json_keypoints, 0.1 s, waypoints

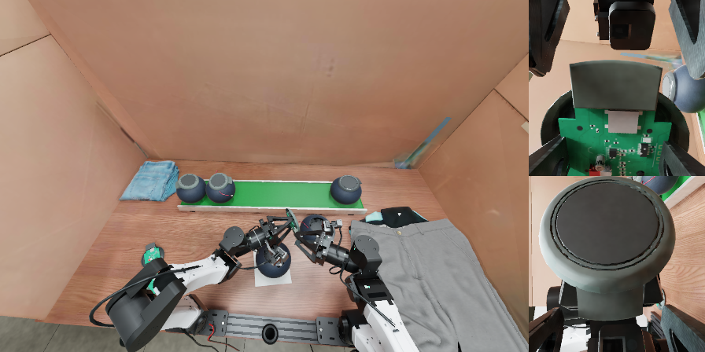R 208 -74 251, 40 91 -10, 4 -13 -99, 65. L 259 -43 251, 44 -89 12, 4 -11 -99, 56. Camera -46 13 850, 64 5 -76, 6 -100 -1
{"right": {"points": [160.4, -183.9, 263.3, 206.1, -69.0, 293.1, 209.6, -79.8, 209.3]}, "left": {"points": [206.3, 63.6, 236.7, 260.2, -47.7, 213.6, 257.0, -39.2, 288.7]}}

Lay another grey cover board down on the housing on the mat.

{"right": {"points": [163.3, -181.0, 264.0, 211.9, -67.2, 293.4, 215.3, -78.5, 209.5]}, "left": {"points": [206.3, 63.6, 236.3, 260.0, -47.1, 217.8, 257.4, -39.9, 282.9]}}
